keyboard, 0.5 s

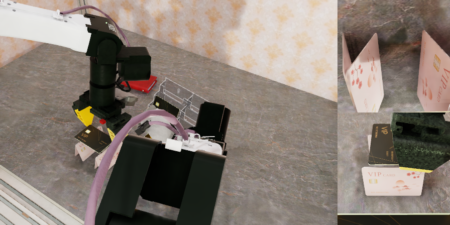R -56 535 463, -72 44 54, 60 0 80, 85. L -162 577 566, -13 98 -14, 81 2 -59, 85. Camera 652, 0 68 74, 100 0 0

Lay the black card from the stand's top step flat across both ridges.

R> x3 L> x3
